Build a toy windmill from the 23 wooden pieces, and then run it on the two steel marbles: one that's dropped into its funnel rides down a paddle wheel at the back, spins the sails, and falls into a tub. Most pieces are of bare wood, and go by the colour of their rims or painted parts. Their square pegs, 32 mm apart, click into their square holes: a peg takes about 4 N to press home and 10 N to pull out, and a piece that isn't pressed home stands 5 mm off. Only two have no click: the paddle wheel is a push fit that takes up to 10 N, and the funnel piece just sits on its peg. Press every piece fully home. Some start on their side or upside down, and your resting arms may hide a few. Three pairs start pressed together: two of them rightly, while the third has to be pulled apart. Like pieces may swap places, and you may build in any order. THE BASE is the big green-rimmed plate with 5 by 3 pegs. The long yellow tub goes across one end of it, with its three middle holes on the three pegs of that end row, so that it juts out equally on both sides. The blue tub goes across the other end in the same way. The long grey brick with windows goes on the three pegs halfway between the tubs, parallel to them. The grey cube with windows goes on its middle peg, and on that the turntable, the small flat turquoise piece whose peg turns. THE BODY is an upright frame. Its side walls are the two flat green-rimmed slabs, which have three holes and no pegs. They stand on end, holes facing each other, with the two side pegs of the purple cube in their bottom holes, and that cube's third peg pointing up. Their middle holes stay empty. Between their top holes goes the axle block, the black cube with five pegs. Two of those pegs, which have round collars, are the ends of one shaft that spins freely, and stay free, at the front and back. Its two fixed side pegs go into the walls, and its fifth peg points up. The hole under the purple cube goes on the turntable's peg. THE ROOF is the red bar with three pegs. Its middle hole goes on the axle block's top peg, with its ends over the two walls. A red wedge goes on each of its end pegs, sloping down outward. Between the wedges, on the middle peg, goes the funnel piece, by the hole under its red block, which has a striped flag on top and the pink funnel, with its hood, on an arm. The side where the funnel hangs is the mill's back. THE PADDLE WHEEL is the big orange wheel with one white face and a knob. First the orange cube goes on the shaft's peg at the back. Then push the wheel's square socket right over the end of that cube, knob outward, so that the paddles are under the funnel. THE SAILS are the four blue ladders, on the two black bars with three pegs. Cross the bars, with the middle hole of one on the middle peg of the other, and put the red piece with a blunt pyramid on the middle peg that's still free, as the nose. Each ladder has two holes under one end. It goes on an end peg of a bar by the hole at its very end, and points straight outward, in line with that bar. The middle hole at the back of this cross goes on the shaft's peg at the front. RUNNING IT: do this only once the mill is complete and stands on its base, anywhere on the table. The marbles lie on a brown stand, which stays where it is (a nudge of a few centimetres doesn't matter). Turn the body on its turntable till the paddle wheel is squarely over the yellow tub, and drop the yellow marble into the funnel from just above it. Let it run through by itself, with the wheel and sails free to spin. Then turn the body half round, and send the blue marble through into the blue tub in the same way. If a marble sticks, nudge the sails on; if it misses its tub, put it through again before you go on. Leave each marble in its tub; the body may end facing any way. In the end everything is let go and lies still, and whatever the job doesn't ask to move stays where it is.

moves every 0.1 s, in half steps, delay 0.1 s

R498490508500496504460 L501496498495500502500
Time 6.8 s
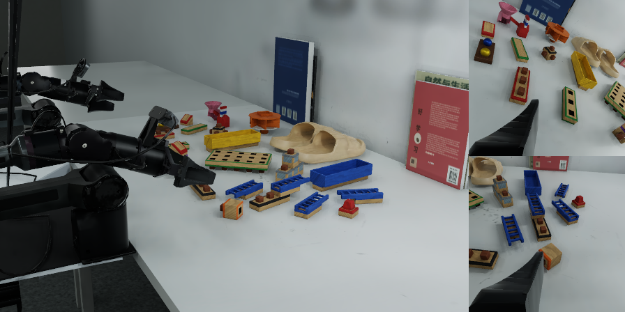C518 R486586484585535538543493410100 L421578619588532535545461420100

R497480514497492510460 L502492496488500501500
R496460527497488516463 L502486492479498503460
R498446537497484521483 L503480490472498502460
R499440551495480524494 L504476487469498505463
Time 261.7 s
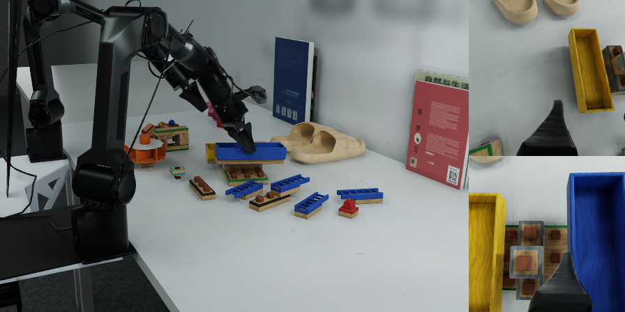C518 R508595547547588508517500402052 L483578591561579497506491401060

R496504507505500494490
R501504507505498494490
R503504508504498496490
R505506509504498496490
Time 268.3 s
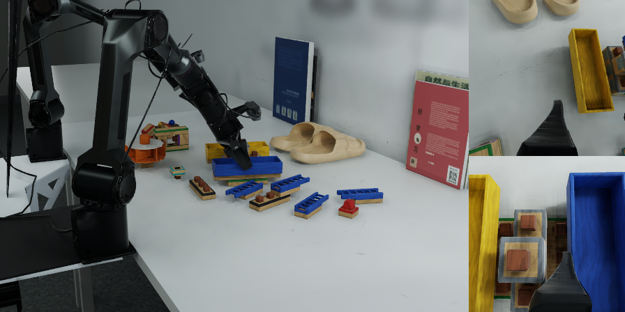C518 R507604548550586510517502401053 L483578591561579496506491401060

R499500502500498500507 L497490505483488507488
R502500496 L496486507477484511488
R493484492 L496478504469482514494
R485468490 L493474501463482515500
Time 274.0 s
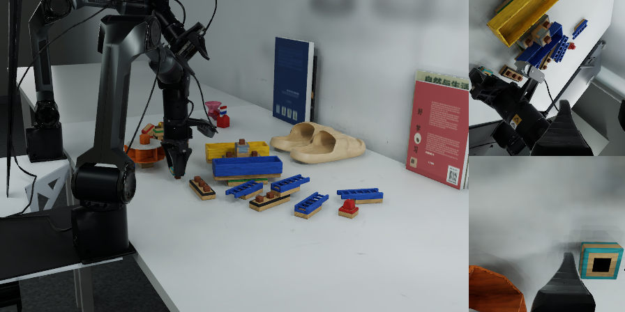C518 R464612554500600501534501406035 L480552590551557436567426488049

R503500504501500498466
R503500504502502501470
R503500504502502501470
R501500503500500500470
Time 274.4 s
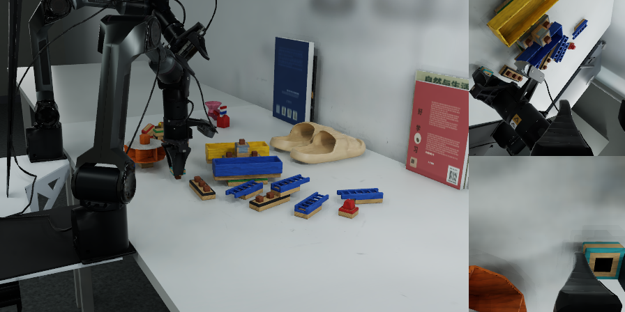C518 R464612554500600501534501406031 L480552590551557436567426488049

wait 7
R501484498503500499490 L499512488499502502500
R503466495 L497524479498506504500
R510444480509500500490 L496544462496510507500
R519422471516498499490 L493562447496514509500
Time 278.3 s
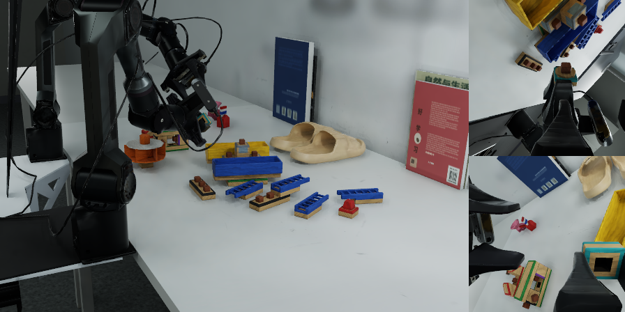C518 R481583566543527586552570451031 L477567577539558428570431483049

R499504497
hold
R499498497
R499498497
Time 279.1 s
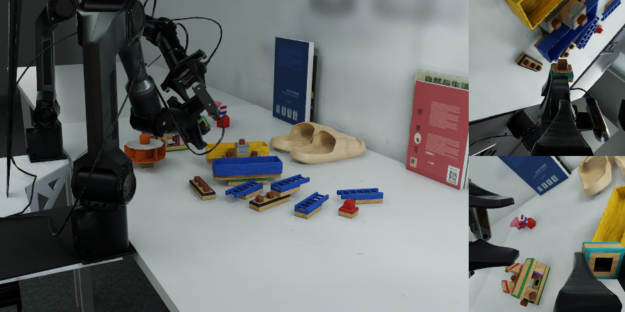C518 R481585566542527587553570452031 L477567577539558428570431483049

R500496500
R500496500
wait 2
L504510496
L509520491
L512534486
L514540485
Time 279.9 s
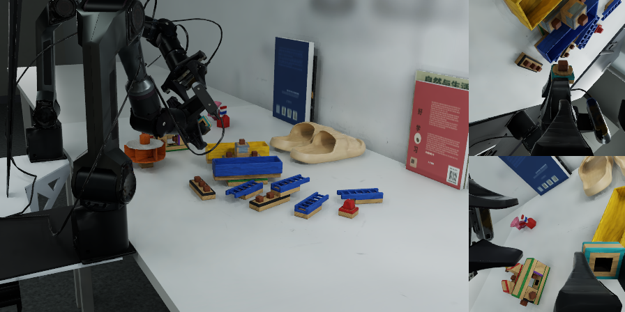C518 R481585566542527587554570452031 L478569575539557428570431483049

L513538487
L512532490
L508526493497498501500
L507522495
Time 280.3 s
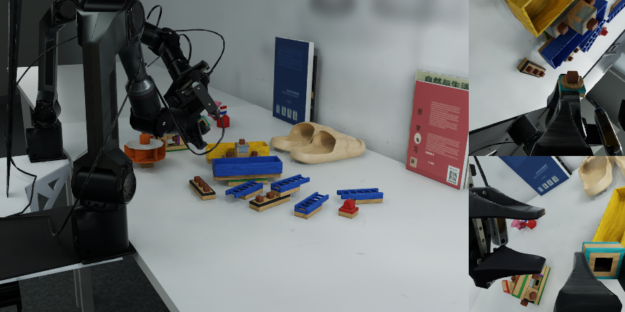C518 R481585566542527587554570452031 L480574573539557428570431483049

L505522494
L505516494
L504518496
L504518496
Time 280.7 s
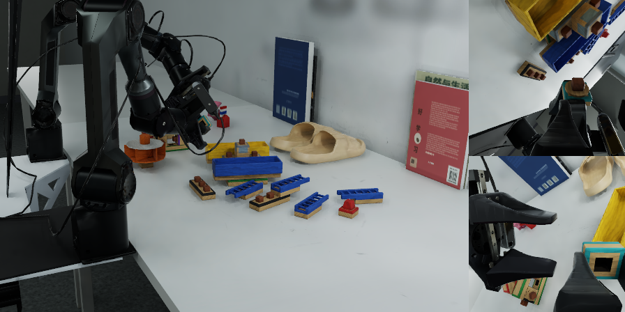C518 R481585566542527587554570452031 L481577572540557428570430484049

L504518496
L502514496
L501508498
L500506500
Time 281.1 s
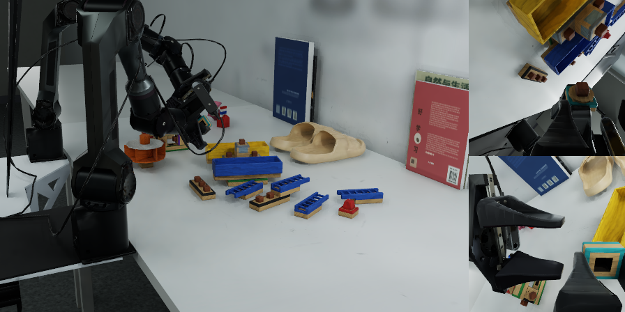C518 R481585566542527587554570452031 L481578572540557428570430484049

L500504500
L500504500
L500504500
L500504500
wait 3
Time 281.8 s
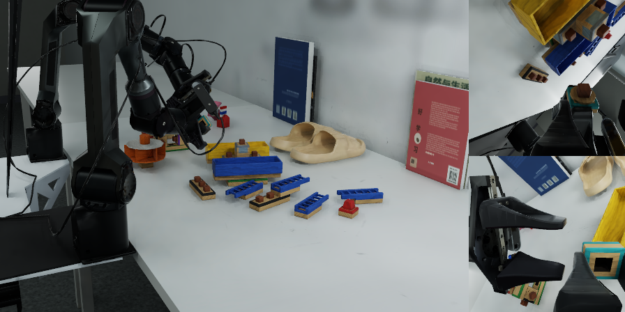C518 R481585566542527587554570452031 L481579572540557428570431484049

hold
L508510488
L514518476
L515520474502500501500
L514516476
L514512480
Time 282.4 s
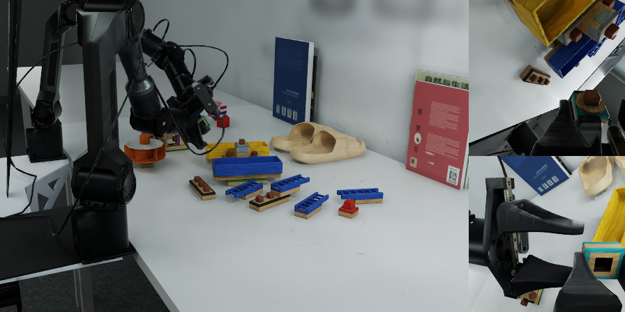C518 R481585566542527587554570452031 L482583568538558428571432483049

L514508485
L514502489
L513500491
L514500489
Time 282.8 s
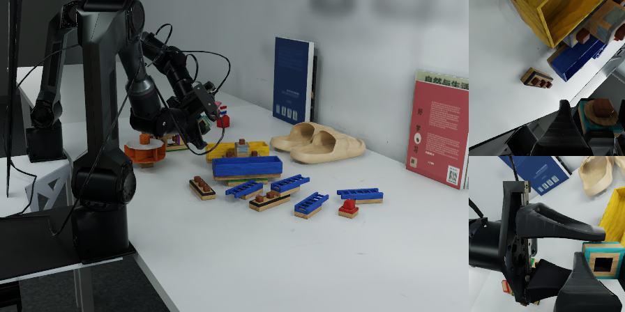C518 R481585566542527587554570452031 L483585566538558428572433483049

L513498491
L512496493
L512496495
L511494496
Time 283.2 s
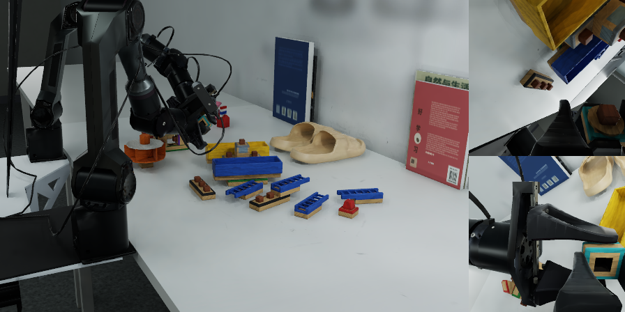C518 R481585566542527587554570452031 L484587564538558428572433483049

L510492498
L509490500500500496460
L509488500500500496460
L504494500501500498465
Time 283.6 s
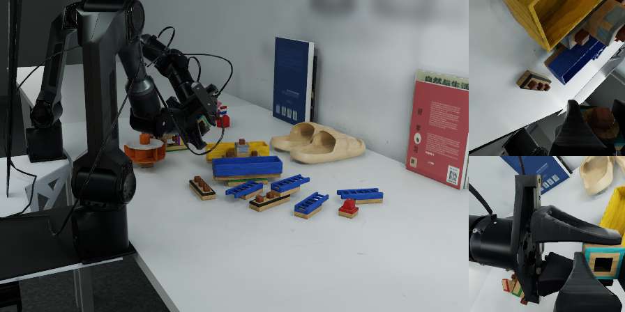C518 R481585566541527587554569453031 L485586564539558428571432484030

L500498500501502498470
L500498500501502498470
L500498500501502498470
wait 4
R500500500500502500514
R500500500500502500512
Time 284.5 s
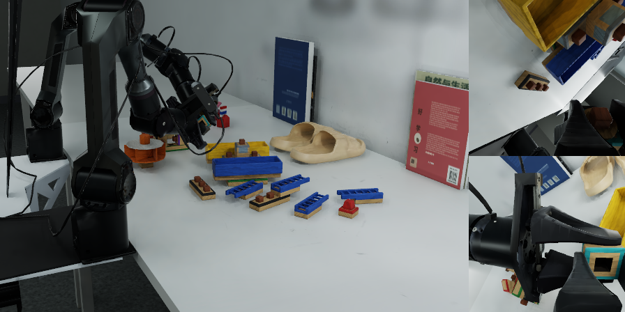C518 R481585566542527587554569453031 L486586564539557428571431484030

R500500500500500500510
hold
R496500503
R496500503
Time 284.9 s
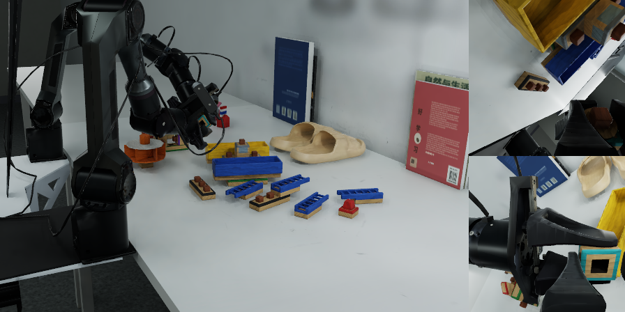C518 R482585565543527586553570452042 L486586564539557428570430483030

R496500503
R496500503
R490496488
R485490472
R487494449493502496500
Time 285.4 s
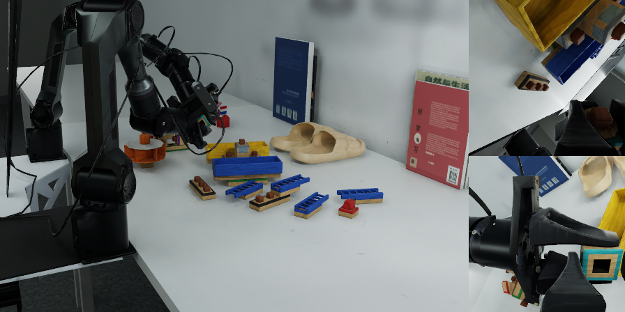C518 R481583564542526587554570453042 L486586564539557428570431483030

R493502432487504496500
R514522422472508493500 L503508504506498501490
R531536419463510493500 L504512506511498501490
R530536439467508495500 L504512506512498499490
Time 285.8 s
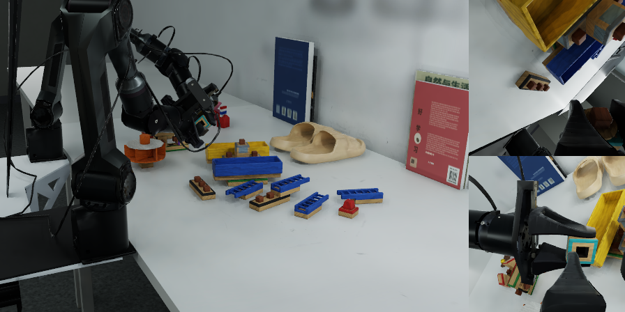C518 R481583555544530584556564448042 L485586564539558429571431482030

R540538446464508496506 L511516510518496495490
R550542449461508494506 L516522512526496493490
R562542450453508495500 L525524521537496489490
R570538457452506494500 L533524528544494484490
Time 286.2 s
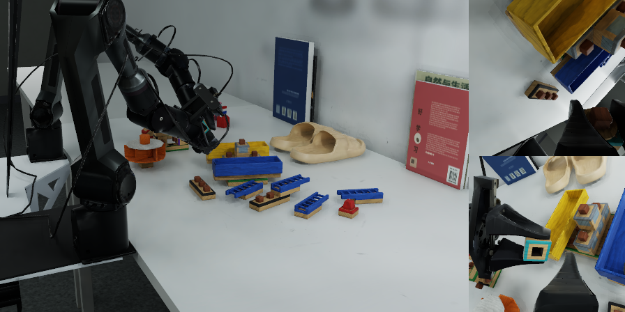C518 R489589544550547573556546432047 L486590566539566436570433474030

R575532461451502496500 L540516528546494478490
R577532462452500498500 L544510528545494476490
R552528472465500503500 L535500519530496479490
R551528469466498506500 L537490516527498477490
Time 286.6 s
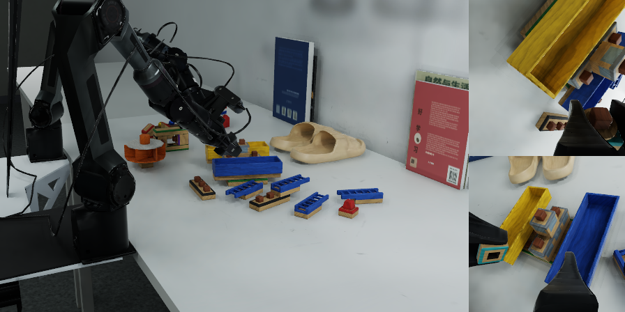C518 R500592539552560561557529423047 L490593570546575452565435460030

R558528464463496506500 L539486515528498474490
R552526468468496506500 L537484511525498477490
R552524463467492508500 L540478509524500474490
R557524457466490510500 L542472505526500470490
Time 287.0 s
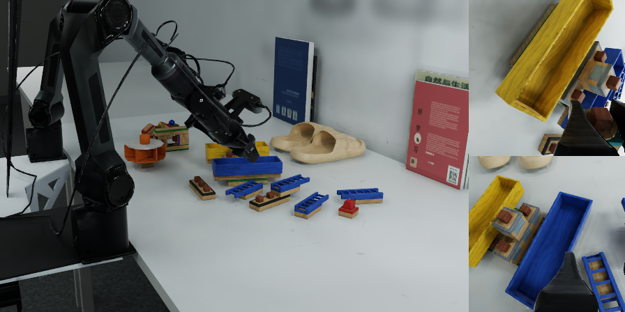C518 R510594534550570551558516420047 L495592572553576462558435451030

R556522459468490511500 L539472502523500471490
R554518458473490514500 L539468497521502470490
R557518452474490516500 L541462494520504469490
R557516448472488515500 L540460491520504468490
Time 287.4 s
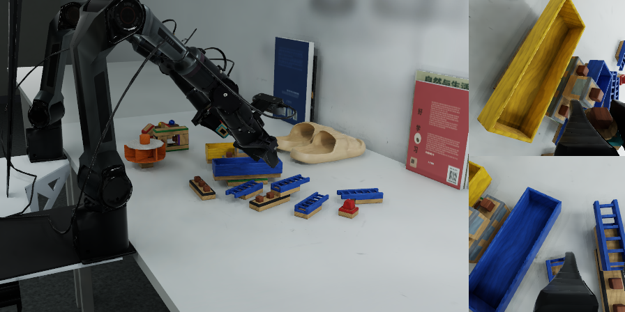C518 R521596525544580539563503422047 L501588572563571470548434442030

R557514448475486519500 L540458486521506466490
R558510446477484520500 L537456483519506465490
R560510442478482518500 L537456480517506466490
R561508445480482517500 L534454477517508466490
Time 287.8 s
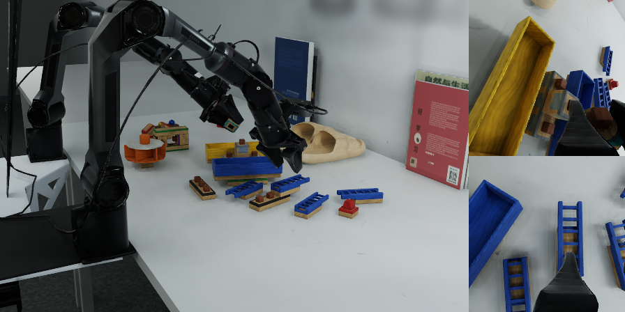C518 R533596517535588532568499427047 L506582570573564475535434434030

R561508448482484518500 L533454474518508464490
R561506450484484519500 L529454472519508465490
R562510450487486518500 L528456471520508463490
R562512450488486519500 L525458472522508464490
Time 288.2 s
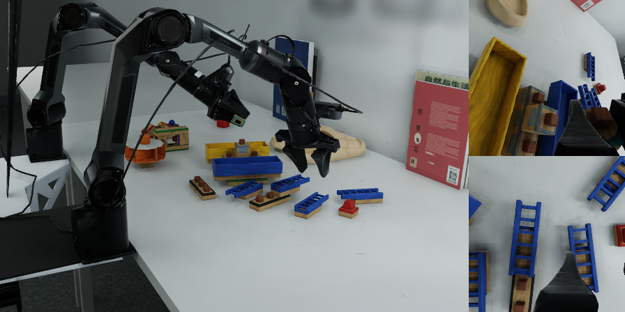C518 R544595510528592528574498432047 L510578566579556476523436427030

R561516454489486517500 L522462473521506466490
R551526460490488515500 L521464475524504465490
R543536463493490514500 L520468474529502463490
R524542478494494513500 L515476483536496464490
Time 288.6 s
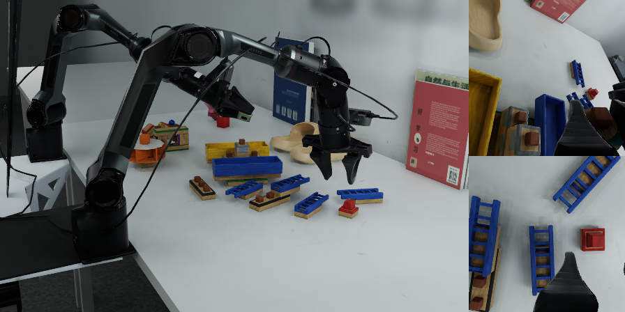C518 R556598502520595524579499438047 L513572561588543478507445417030

R510542489497496510500 L512484490539492466490
R498530499498498508500 L504496504545486473490
R497516501 L500508513546482480490
R497508501 L494516522547480485490
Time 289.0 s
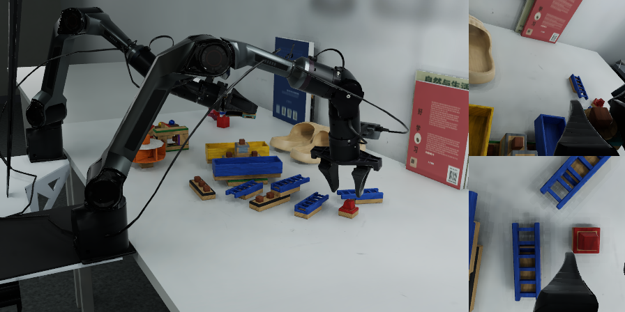C518 R558603501516596522579501439047 L515571559593534488502462408030

R497504501 L489522528547478490490
R496506500 L485528530547478494490
R496506500 L482530531546478498490
R494506499 L485522526534482499490
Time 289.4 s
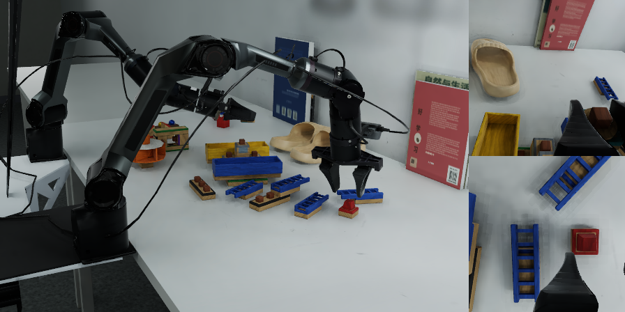C518 R558603501516596523580501439047 L513575562595531506510488401030

R496504500 L485522522525486499490
L488520516518488500490
L488520514516490499490
L489518513515492501490
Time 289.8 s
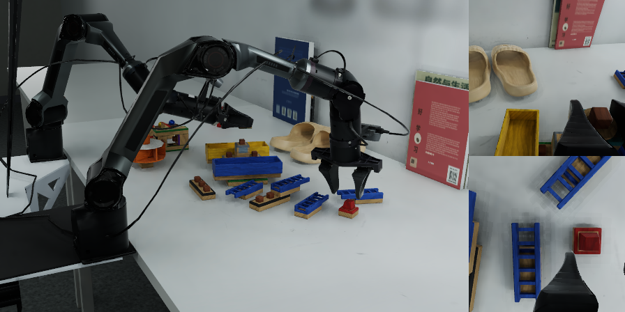C518 R558603501515596522580502440047 L512579565594530514515499401030

L490516511512494499490
L493516510507494499490
L494518508505496498490
L494516504
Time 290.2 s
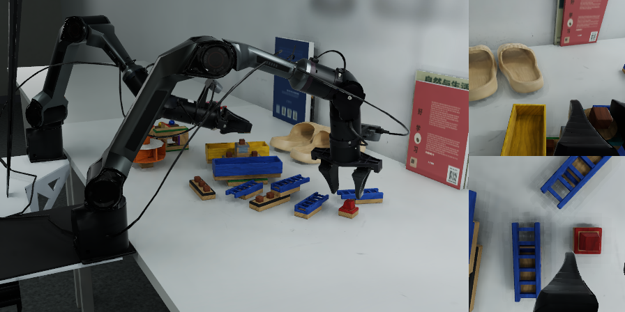C518 R558603501515596522580502440047 L511582566594531517517504401030

L494510504
L496502503
L496496503
L496494503
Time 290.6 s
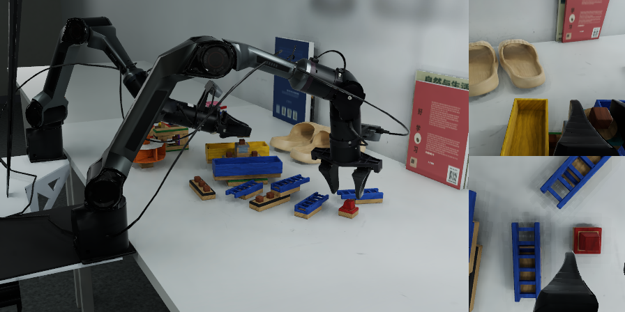C518 R558603501515596522580502440047 L511584566593531517517504402030

L496496503
L496496503
L497496501
hold
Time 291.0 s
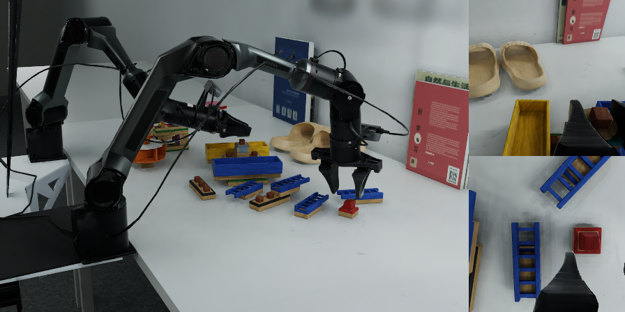C518 R558603501515596522580502439047 L511583566594530518518504402030

hold
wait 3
L500504500498498499490
L501508498
L501510498
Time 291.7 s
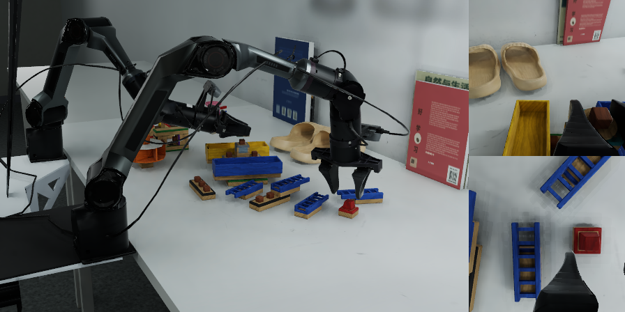C518 R558603501515596522580502439047 L510583566594529519518505402030

L500508500
hold
L502502501
hold
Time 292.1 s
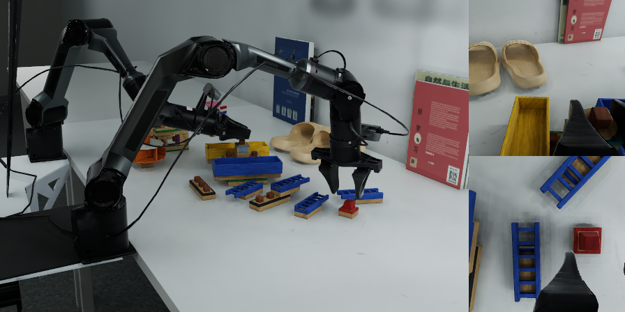C518 R558603501515596522580502439047 L510585566594529519519504402030

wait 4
L500500500
hold
L500504500
L500506500
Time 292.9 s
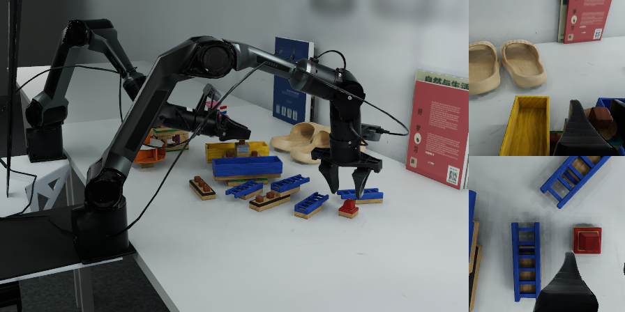C518 R558603501515596522580502439047 L510585566594529519519504402030

L500506500
L500506500
L500508500
L499508502
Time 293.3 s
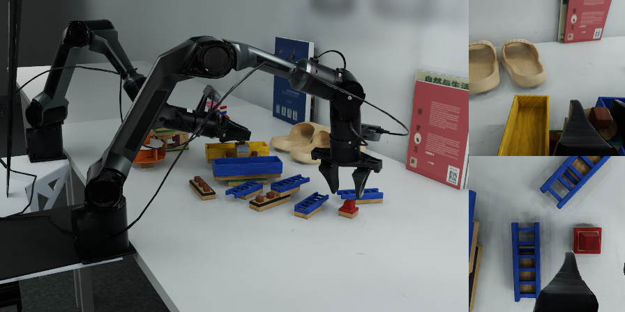C518 R558603501515596522580502439047 L511586566594529519519504402030

L496532498499502506490
L491556496498502513490
L486582493498504521490
L480600490499506529490
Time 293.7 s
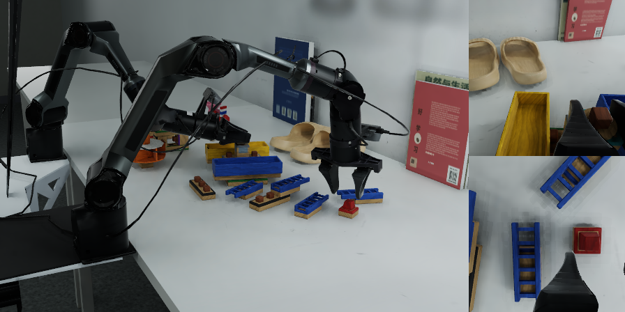C518 R558603501515596522580502439047 L511588566594529519519503402030

L478606489500508531490
L479594492499506529490
L479594492497506528490
L485566495499504520490
L490538497499502511490
L496514500500500504490
L502492501500500496490
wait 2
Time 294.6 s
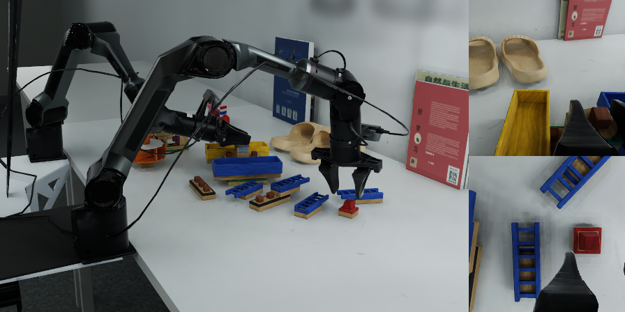C518 R558603501515596522580502439047 L511588566594528519519504402030

hold
hold
hold
R503520504 L500500500499500502514
R506540510 L499500502499500502508
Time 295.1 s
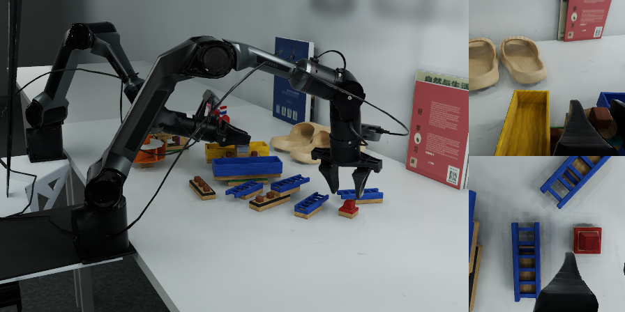C518 R558604501515596522580502439047 L511588566594528519519504402031

R507550512 L500500500499500502506
R506552514
R505542513 L487496498
R502532514 L473494496
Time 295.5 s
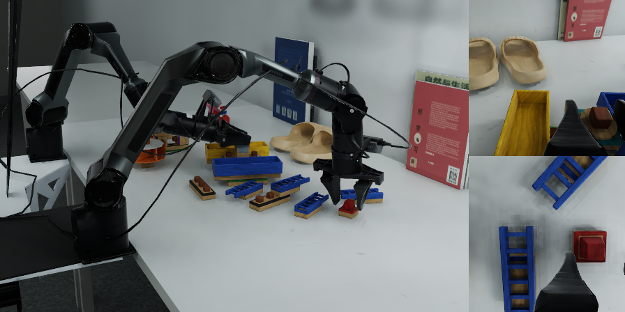C518 R559611501514597521579502439047 L510588566594528519519504402038

R502522514 L455490491
R500516513 L450484489
R498512513 L453480492
R499508511 L470482498
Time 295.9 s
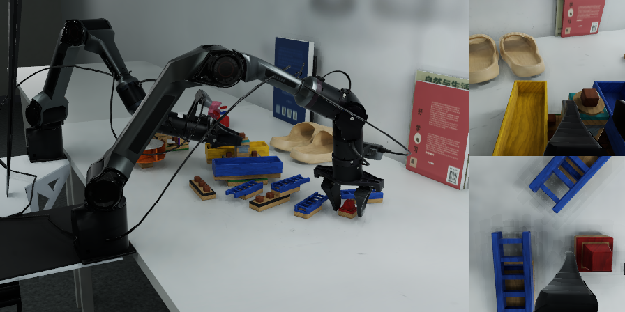C518 R559613501514597522579502439047 L504588564594529517517505402038

R497506510 L475480501
R497506510 L479478503
R497506510 L477478502
R497506510 L479478503
